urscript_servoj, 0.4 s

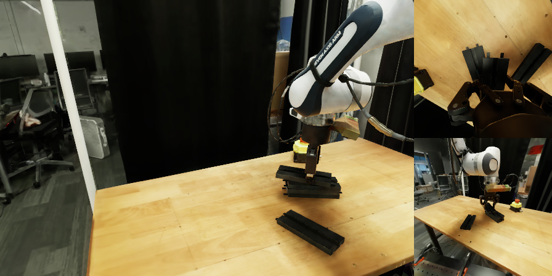R joints 16 8 -32 -133 8 140 -53, 498 -141 83, 0 1 -100, -51 86 1, 64. Camera 80 483 479, 79 -50 -35, -55 -83 -5
servoj([0.2763, 0.1473, -0.5542, -2.3248, 0.1373, 2.4495, -0.9256])
rq_move(61)

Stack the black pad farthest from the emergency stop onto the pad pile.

servoj([0.1710, 0.2552, -0.5352, -2.2353, 0.2050, 2.4422, -1.3598])
rq_move(182)
